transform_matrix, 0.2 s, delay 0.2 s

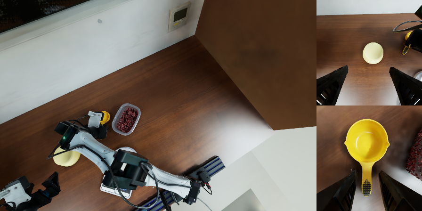R 455 23 19, 27 -20 -94, -55 -84 2, 44. L 329 260 157, 69 -3 -72, -4 -100 0, 95. Camera 229 -204 718, 26 -14 -95, -48 -88 0
right matrix: 0.792 -0.549 0.268 0.455 -0.511 -0.836 -0.201 0.023 0.334 0.022 -0.942 0.019; gripper: 0.044
left matrix: 0.719 -0.043 0.693 0.329 -0.032 -0.999 -0.029 0.260 0.694 -0.001 -0.720 0.157; gripper: 0.095

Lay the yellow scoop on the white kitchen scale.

right matrix: 0.791 -0.549 0.269 0.456 -0.511 -0.836 -0.200 0.023 0.335 0.021 -0.942 0.020; gripper: 0.039
left matrix: 0.719 -0.043 0.693 0.329 -0.033 -0.999 -0.028 0.260 0.694 -0.003 -0.720 0.156; gripper: 0.096
